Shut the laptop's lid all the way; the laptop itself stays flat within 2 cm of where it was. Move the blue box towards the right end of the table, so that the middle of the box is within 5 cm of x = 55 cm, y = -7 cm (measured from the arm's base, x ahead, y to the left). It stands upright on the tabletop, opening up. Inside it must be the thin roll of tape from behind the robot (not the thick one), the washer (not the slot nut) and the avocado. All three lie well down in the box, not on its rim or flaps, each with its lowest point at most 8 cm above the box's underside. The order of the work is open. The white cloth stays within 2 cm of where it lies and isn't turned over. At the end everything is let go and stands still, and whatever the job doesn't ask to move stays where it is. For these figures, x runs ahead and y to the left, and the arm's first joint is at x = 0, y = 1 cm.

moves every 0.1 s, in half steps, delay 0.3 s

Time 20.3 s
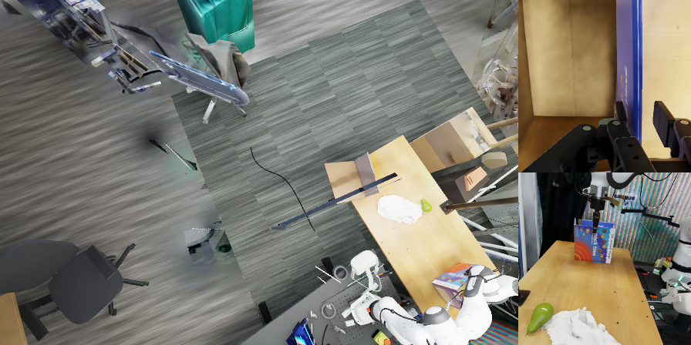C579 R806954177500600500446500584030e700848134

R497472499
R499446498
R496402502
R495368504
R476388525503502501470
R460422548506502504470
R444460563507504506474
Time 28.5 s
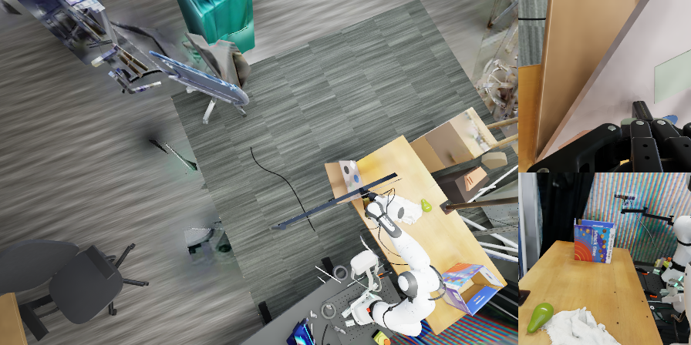C579 R661983312459577548472439574000e693873184

R489554494
R491550493
R491548493
R491544493
R490542491
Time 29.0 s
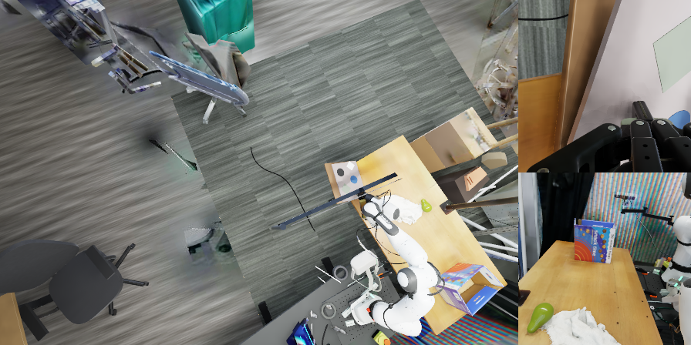C579 R660991310460578548472439574000e694877188

R488540492
R487540490
R490536491
R492532492
R498528494
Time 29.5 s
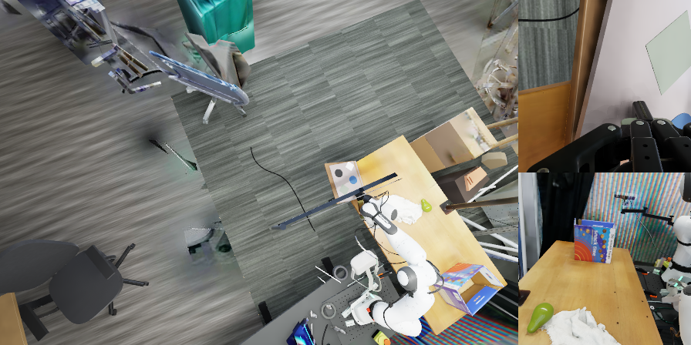C579 R658995310460578548472439574000e695879189

R499526494
R499524494
R500518496
R500512496
R500512496
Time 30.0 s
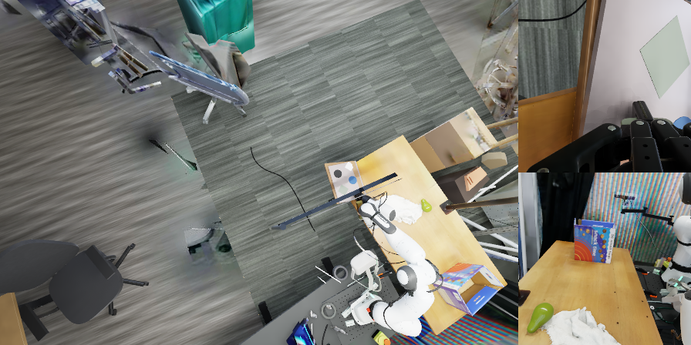C579 R657997309460578549472439574000e695880190

R502512495
R502512495
R502512495
R502512495
R502512495
R511490485
R519468474
R537428454
R550390435
R555360415496494495500
R539382423496494495500
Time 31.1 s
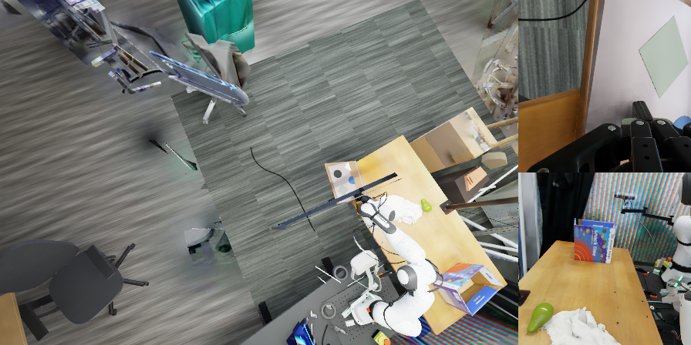C579 R658997309460578549473439574000e695880189

R538382410494492492500
R530396387489482485540
R528398368487474480540
R527410360484468472537
R525424361482468468528
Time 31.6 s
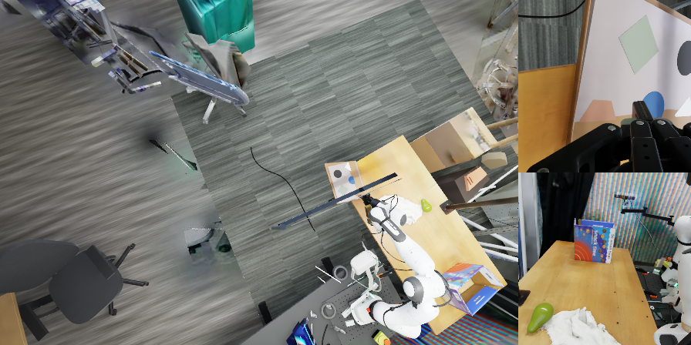C579 R665979301460578548469439572002e695866177

R520446385485476474519
R517456388485476474510
R517460388484474472500
R519468407485480476500
R520462404486478473500
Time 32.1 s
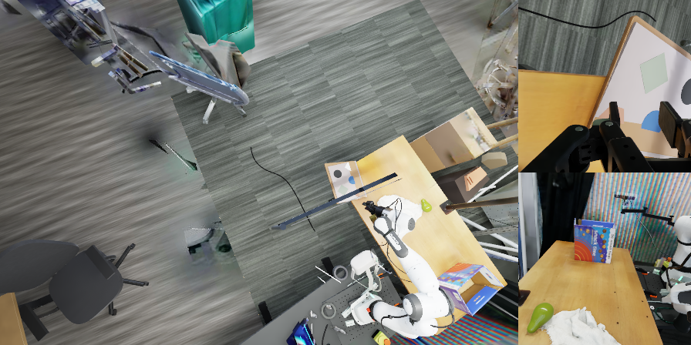C579 R666967284462585536446448566040e688854160

R519458398486476471500
R519464413487482475500
R521460406488478472500
R519458398487474471500
R519464412489478474500
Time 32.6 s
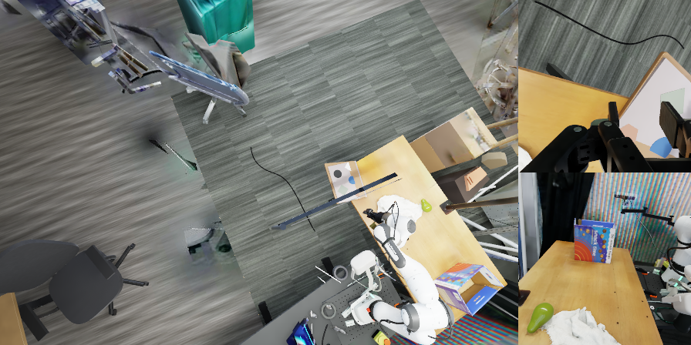C579 R665962270468592523428460557041e683849150

R514462407491476473500
R511462398492470471500
R512468410493476475500
R507466405493474475500
R506466397493470473500
